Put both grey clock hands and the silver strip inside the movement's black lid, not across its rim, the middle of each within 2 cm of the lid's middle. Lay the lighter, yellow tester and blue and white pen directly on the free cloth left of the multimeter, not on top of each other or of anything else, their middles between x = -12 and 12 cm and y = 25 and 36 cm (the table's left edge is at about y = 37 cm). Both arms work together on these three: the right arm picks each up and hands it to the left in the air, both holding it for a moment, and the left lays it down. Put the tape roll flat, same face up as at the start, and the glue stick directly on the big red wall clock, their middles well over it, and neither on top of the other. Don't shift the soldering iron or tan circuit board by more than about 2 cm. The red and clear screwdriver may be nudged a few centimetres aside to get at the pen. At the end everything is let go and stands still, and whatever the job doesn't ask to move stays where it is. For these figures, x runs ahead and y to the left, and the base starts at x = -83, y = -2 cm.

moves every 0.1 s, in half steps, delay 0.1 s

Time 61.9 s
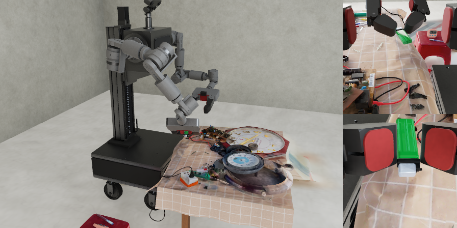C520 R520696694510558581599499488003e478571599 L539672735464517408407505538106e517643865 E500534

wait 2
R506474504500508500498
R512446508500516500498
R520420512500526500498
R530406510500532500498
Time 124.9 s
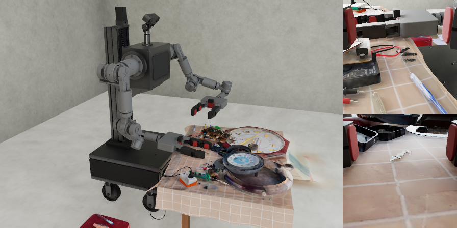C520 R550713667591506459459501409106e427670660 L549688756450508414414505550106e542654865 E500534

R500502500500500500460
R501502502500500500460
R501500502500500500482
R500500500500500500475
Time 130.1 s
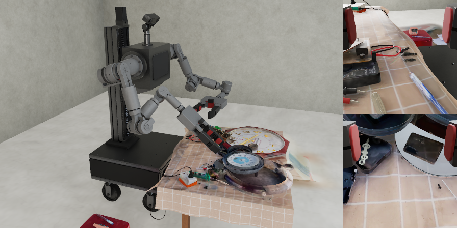C520 R566700654571565472469493405106e449666643 L549688756450508414414505550106e542654865 E500534

R512524493e483506506
R509512495e486508514
R502502499
hold
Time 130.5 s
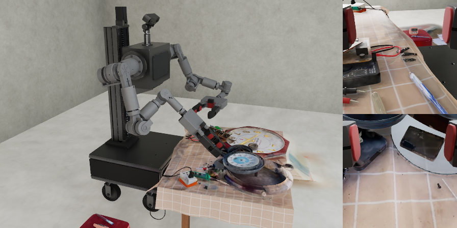C520 R567705652569567472469493405106e447666643 L549688756450508414414505550106e542654865 E500534

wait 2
R501508502
R501516502
R500516500
R500512500e480508514
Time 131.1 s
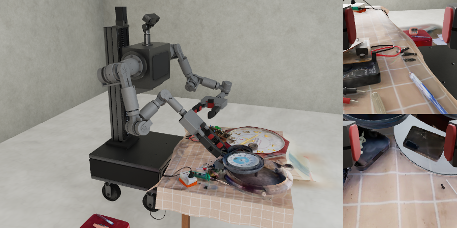C520 R568706653570566473470493405106e446667643 L549688756450508414414505550106e542654865 E500534

R499508498e479508517
R495508493
R497504493
R496502491
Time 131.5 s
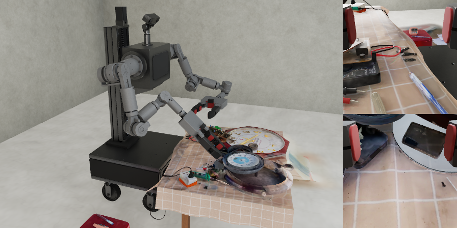C520 R568707652570566473469493405106e444668645 L549688756450508414414505550106e542654865 E500534

R496502491
R496502489e481506507
R490486495e487506516
R484468504
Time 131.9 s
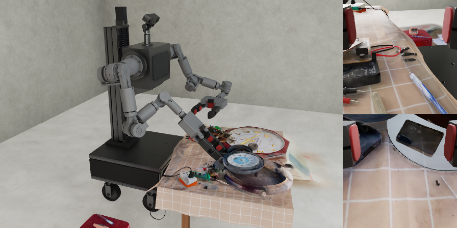C520 R566708649570566473469493405106e442668645 L549688756450508414414505550106e542654865 E500534

R484462504
R484464504
R463478487498500488500
R440490472497498475500
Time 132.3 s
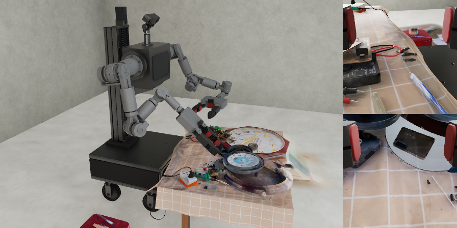C520 R563699650572564473470494405106e441667642 L549688756450508414414505550106e542654865 E500534

R414492456495496464500e481406239
R390492444492492458500e457400266 L501496502e492512512
R400488430491496461500e424422349 L500504500
R419492456493494471500e427446423 L498506501
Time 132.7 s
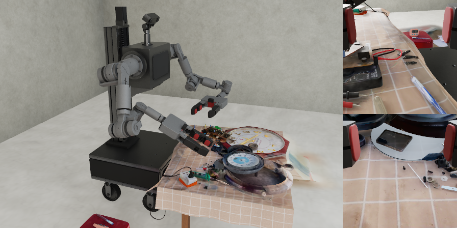C520 R546698642586544473470498404106e429656610 L549687755450508414414505550106e542653865 E500534

R462496485497496486500
R492498495
hold
hold
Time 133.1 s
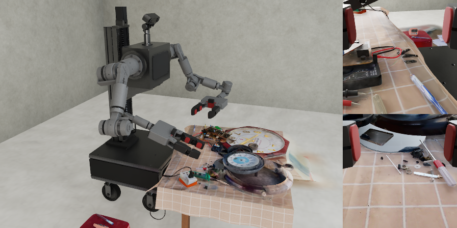C520 R537698637590536473472499404106e420649601 L549688755450508414414505551106e542653864 E500534

hold
R496502501501488504500
R494504502503478507500
R491502499502466510500
R487506499501458514500
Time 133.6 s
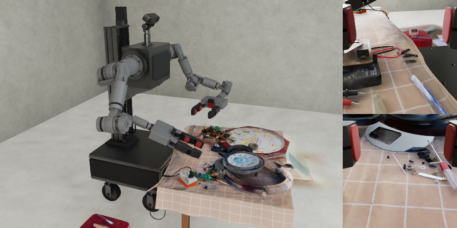C520 R537698639591538485484500401106e418638592 L549688755450508414414505550106e542653865 E500534

R486506497502456516500e466308423
R486504497502454516500e451320457
R483506496500454517500
R485508500500454517500
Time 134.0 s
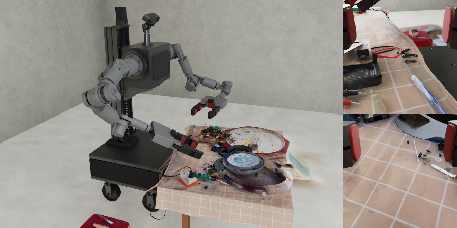C520 R534699641585549517518504402106e411603578 L549688755450508414414505550106e542653865 E500534

R490510491499462513500
R493518481497462514500e592392488
R490546469491470514500e592422488
R501546454487480510500e566458493
